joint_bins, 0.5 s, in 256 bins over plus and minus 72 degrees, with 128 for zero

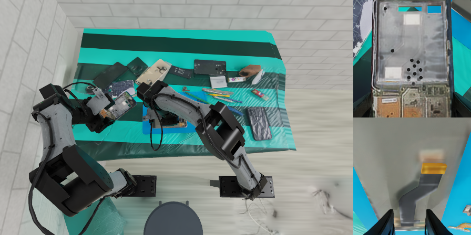R joints 50 133 104 -73 10 -40, 274 55 24, 0 -26 -96, 100 3 -1, 31. L joints 36 88 60 -60 29 84, 261 316 113, 32 -37 -87, -75 -66 1, 73. Camera 29 49 824, 30 0 -95, 1 -100 1

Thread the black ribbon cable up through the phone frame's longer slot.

128 128 125 130 128 128 78 128 128 128 128 128 128 156
